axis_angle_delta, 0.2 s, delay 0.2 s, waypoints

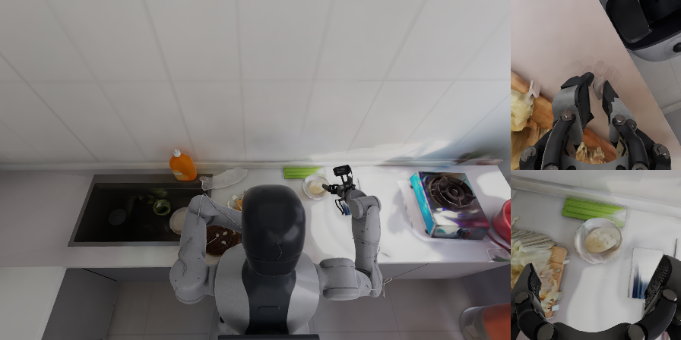R 459 -352 292, 78 20 -59, 24 -97 -2, 121. L 197 -63 31, -10 -13 -99, -83 56 1, 9. Camera -147 36 1379, 53 -1 -85, -1 -100 0

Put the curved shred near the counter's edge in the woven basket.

left position: 0.5 -0.1 4.3; rotation: -0.77 -0.42 0.48 0.5; gripper: 0.2
